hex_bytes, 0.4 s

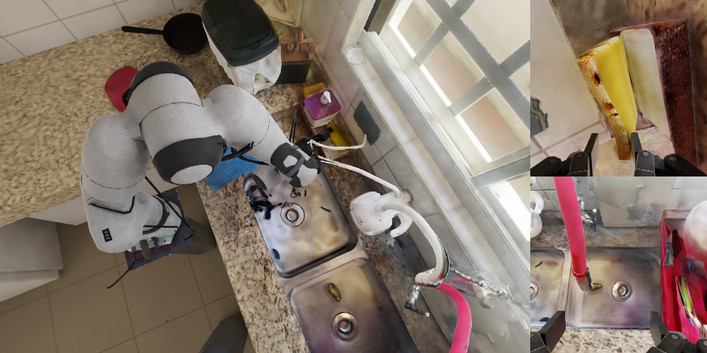R 185 584 -290, 45 87 21, 39 2 -92, 88. L 230 898 453, 71 29 64, -44 89 9, 37. Camera 978, 0 95 30, 100 0 0

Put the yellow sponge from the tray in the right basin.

80080080080080080000E8327DB8228118A3531930
